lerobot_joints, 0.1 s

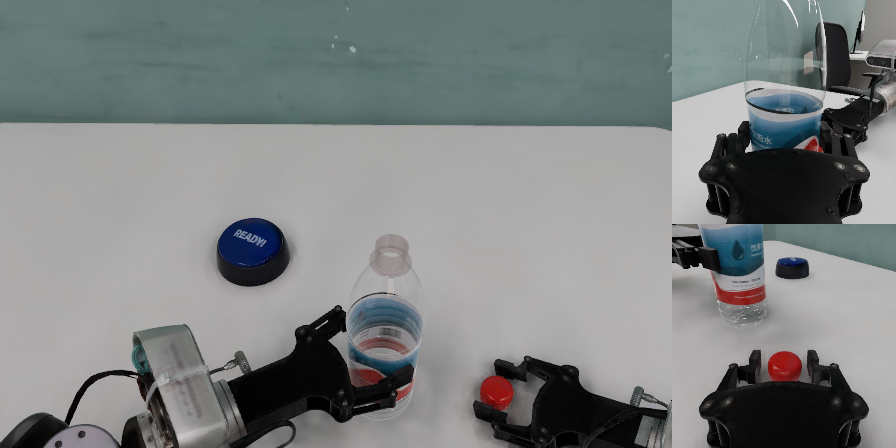R joints 6 54 -41 -89 38 -14 26, 408 -128 16, 54 79 -29, 83 -56 0, 46. L joints -4 21 27 -84 -9 -20 -38, 419 -5 89, 43 -90 -7, -90 -43 0, 64. Camera 115 26 583, 68 0 -73, -4 -100 -3
{"right_j1.pos": 6.4, "right_j2.pos": 54.3, "right_j3.pos": -41.4, "right_j4.pos": -89.5, "right_j5.pos": 38.2, "right_j6.pos": -14.1, "right_j7.pos": 25.8, "right_grip.pos": 69, "left_j1.pos": -3.7, "left_j2.pos": 21.5, "left_j3.pos": 26.5, "left_j4.pos": -84.5, "left_j5.pos": -8.9, "left_j6.pos": -19.9, "left_j7.pos": -38.4, "left_grip.pos": 96}

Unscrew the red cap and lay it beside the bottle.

{"right_j1.pos": 6.1, "right_j2.pos": 54.3, "right_j3.pos": -41.5, "right_j4.pos": -89.5, "right_j5.pos": 38.1, "right_j6.pos": -14.4, "right_j7.pos": 25.6, "right_grip.pos": 75, "left_j1.pos": -3.4, "left_j2.pos": 21.4, "left_j3.pos": 26.8, "left_j4.pos": -84.7, "left_j5.pos": -8.5, "left_j6.pos": -19.6, "left_j7.pos": -38.0, "left_grip.pos": 100}
